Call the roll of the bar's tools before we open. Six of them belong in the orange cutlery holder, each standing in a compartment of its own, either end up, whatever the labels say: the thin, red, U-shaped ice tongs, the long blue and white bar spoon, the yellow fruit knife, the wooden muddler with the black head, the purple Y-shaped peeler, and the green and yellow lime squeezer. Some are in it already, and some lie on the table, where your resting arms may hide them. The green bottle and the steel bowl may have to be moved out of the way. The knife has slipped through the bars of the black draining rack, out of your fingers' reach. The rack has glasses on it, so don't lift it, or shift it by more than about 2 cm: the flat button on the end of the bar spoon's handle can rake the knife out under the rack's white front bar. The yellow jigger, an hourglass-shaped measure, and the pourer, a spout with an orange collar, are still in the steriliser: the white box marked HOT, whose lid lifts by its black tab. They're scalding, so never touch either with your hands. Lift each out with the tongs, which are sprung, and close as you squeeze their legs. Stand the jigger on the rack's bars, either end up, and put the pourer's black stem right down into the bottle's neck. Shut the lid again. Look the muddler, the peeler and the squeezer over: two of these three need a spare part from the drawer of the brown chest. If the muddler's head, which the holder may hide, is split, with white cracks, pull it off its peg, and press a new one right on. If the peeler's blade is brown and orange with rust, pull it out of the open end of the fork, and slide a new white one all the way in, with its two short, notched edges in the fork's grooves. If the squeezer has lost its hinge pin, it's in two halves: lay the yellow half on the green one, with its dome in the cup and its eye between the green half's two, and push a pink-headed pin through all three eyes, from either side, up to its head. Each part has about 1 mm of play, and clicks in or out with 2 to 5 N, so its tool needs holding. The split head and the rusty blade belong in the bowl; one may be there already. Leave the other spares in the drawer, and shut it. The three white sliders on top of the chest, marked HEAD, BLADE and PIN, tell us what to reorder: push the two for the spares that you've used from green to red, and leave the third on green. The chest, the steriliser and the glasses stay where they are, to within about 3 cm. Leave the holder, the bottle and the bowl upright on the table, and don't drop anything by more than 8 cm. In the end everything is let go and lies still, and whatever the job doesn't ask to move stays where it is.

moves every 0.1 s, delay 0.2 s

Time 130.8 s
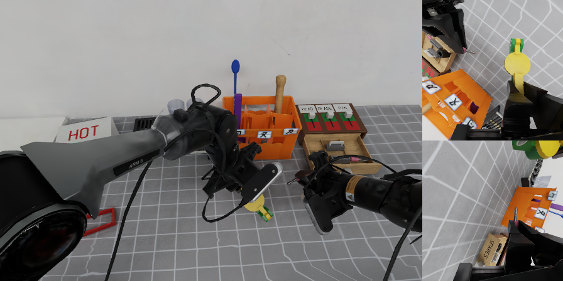C548 R544632331457564563457424548012 L509628324526596510424526440015

R481493484505488501490
R484493487505490501490
R485493488505491501490
R486494488504492501490
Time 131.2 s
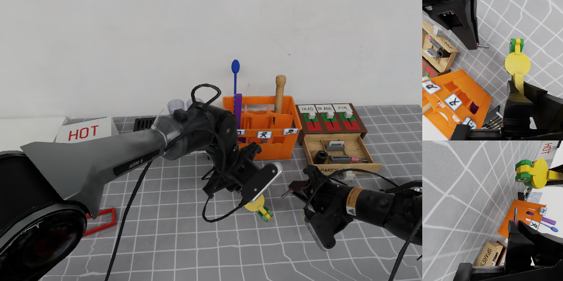C548 R539632324448562559452422540012 L509628324526596510424526440015

R488494490504493501490
R488494492503495501490
R488495494503496501490
R488495495503496501490
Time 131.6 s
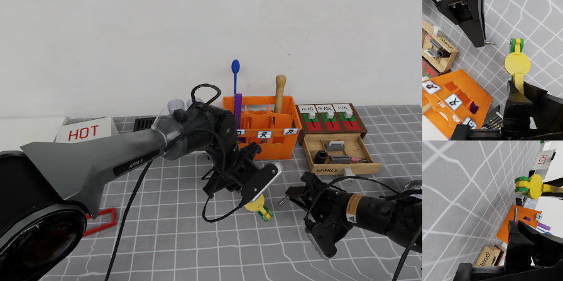C548 R537632320445561557450421535012 L509628324526596510424526440015

R490495497503498501490
R490495497502499502490
R492495499
R493495500
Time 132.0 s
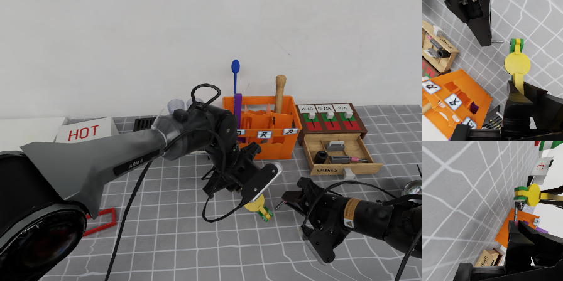C548 R534633318443561556448421533012 L509628324526596510424526440015

R495494501
R495495501
R495495502
R495495502
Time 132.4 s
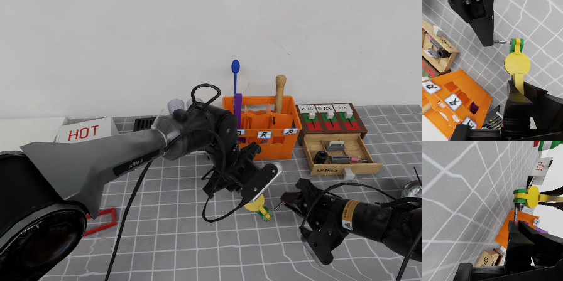C548 R533633317443560556449421534012 L509628324526596510424526440015

R496495502
R497496502
R498497502
R499497502
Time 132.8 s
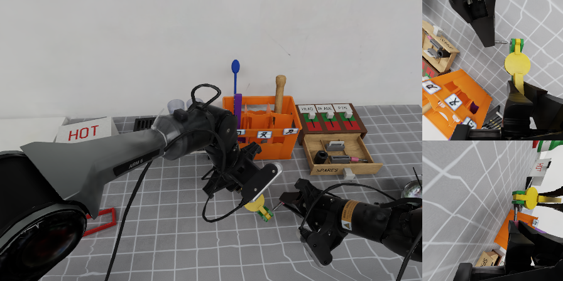C548 R533632317442560556449420533012 L509628324526596510424526440015

R499497502
R500498502
hold
hold
hold
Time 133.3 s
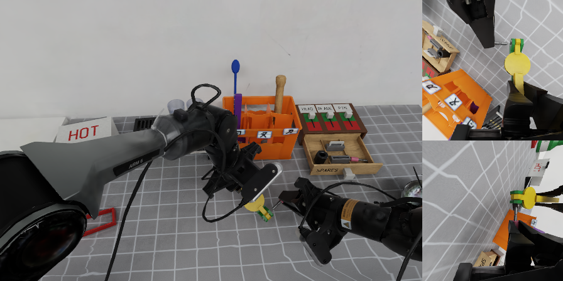C548 R532632318442559556449420532012 L509628324526596510424526440015

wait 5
R499501499
R499501498500499500490
R499502498
R499502498
R499503497499498499490
R499504497
R499504497
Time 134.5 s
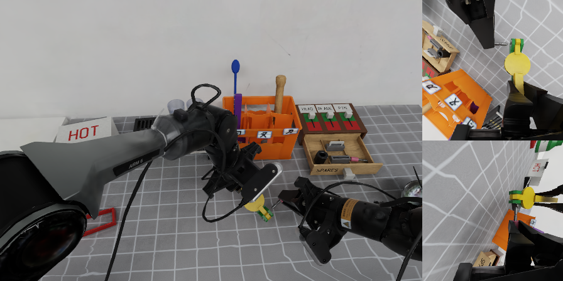C548 R532631318441558556450419531012 L509628324526596510424526440015

R499504497
R500504498
R500504498
R500504498
R500504498
R500504498
R501504498
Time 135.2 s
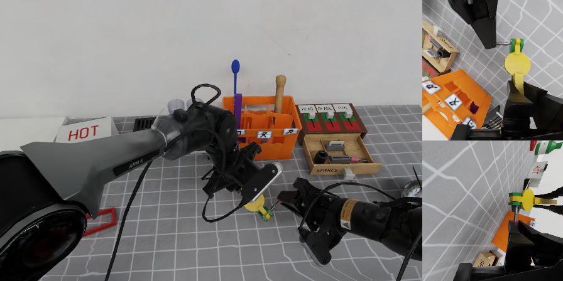C548 R531631317441558555449419530012 L509628324526596510424526440015

R501503499
R501503499
R501502499
R501502499
R501502500
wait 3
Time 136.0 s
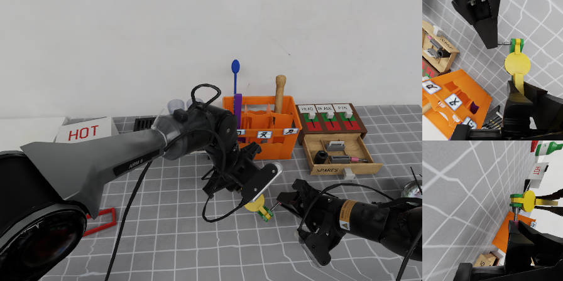C548 R531632317441559555448420530012 L509628324526596510424526440015

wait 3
R501500499
hold
hold
R500501499500501501490
R500501498
R499500498
R497499499
R496498499
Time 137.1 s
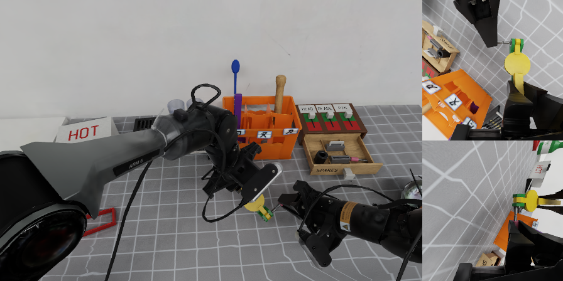C548 R532633316442560555448421532012 L509628324526596510424526440015

R496498499
R495498498
R495498498
R495498498
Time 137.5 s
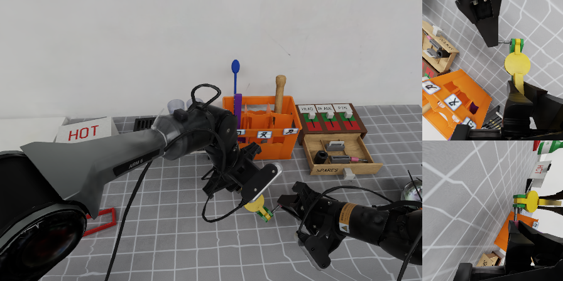C548 R531633316442560555448421532012 L509628324525596510424526440015

R495499498
R495499497
R495499497
R495500497
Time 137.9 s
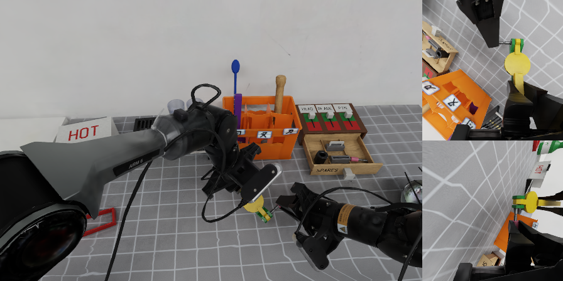C548 R531633316442560555449420532012 L509628324525596509424525440015

R495500497
R494500496
R494501496
R495501496
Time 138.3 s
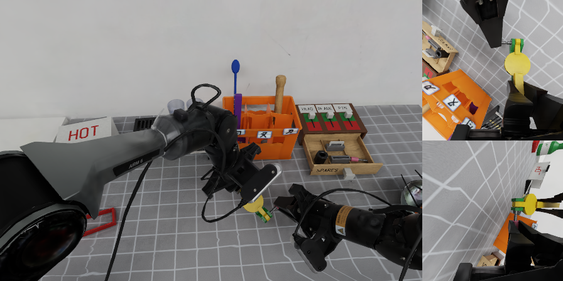C548 R529633315442559555449420532012 L509628324525596510424525440015

R495501496
R494501496
R494501496
R494501495
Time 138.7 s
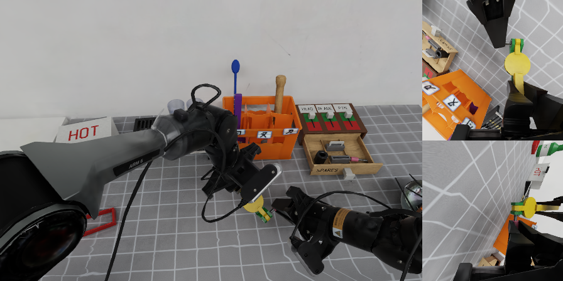C548 R528634314442559556449420532012 L509628324525596510424525440015

R494501495
R493501495
R493501495
R493501494 L501499501
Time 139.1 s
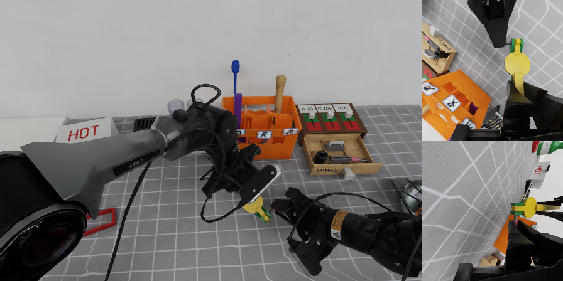C548 R528634314443559556450420533012 L509629324524597509423525441015

R494501495 L501499501
R495500496 L502499501
R496500497 L501499501
R497500497
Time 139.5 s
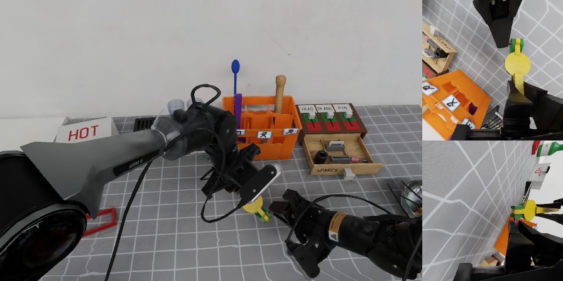C548 R527634313442559556449420532012 L509629324524597509424525440015

R497500498
R498500498
R498499499
hold
